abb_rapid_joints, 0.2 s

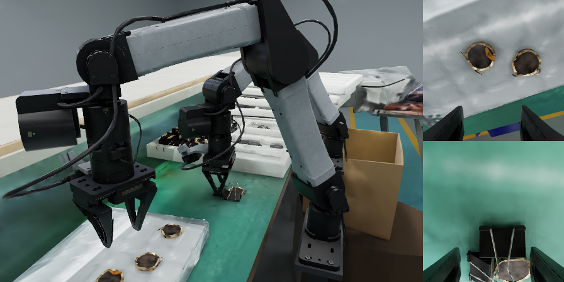R joints 52 128 100 -62 0 44, 263 107 33, -1 0 -100, 14 -99 0, 60. L joints 43 116 103 -78 0 63, 281 493 131, -1 0 -100, -33 -94 1, 50. Camera 1 836 411, 34 -88 -32, -93 -36 -1
T_ROB_R: MoveAbsJ [51.6,128.3,100.4,-62.3,-0.2,44.0], vmax, fine, tool0;
T_ROB_R: g_MoveTo 60.5;
T_ROB_L: MoveAbsJ [43.0,115.8,103.2,-78.0,-0.3,62.6], vmax, fine, tool0;
T_ROB_L: g_MoveTo 50.5;

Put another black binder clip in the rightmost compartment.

T_ROB_R: MoveAbsJ [51.6,129.4,98.2,-59.5,-0.1,44.2], vmax, fine, tool0;
T_ROB_R: g_MoveTo 60.0;
T_ROB_L: g_MoveTo 49.6;
